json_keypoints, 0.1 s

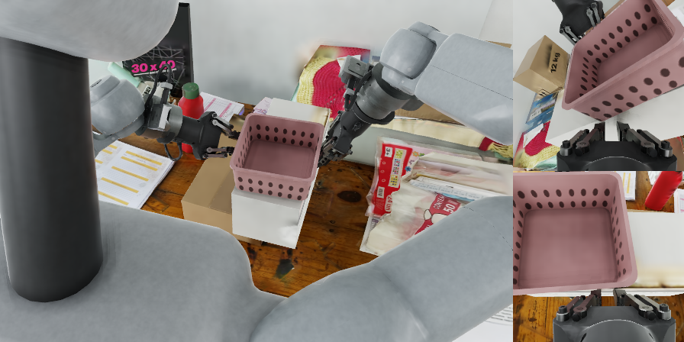R 523 -144 259, 6 42 -91, 100 0 7, 20. L 521 -9 261, 45 -71 -54, -77 -1 -63, 19. Camera -185 -226 969, 66 19 -72, 28 -96 0
{"right": {"points": [514.9, -194.0, 367.6, 503.0, -143.8, 257.5, 542.4, -143.7, 260.3]}, "left": {"points": [466.8, 76.4, 325.0, 505.6, -9.5, 248.3, 535.6, -9.1, 272.9]}}

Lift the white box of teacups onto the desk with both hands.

{"right": {"points": [471.7, -218.4, 358.1, 459.0, -162.8, 250.7, 497.8, -161.8, 253.7]}, "left": {"points": [416.3, 26.7, 315.4, 452.4, -64.2, 243.2, 481.9, -64.0, 268.1]}}
